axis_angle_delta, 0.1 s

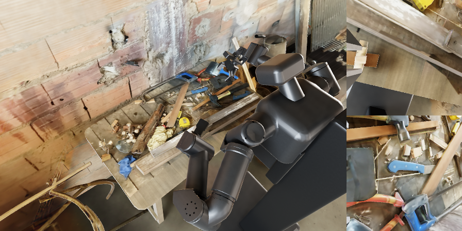R 540 -223 66, 18 62 -76, 97 -24 3, 107. L 195 256 101, 15 -39 -91, -93 -37 1, 27. Camera -222 693 1175, 49 -35 -80, -57 -82 0

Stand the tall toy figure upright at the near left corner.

right rotation: 0.87 -0.48 -0.13 0.1
left position: -0.1 0.3 1.0; rotation: 0.80 -0.59 -0.01 0.5; gripper: 6.8
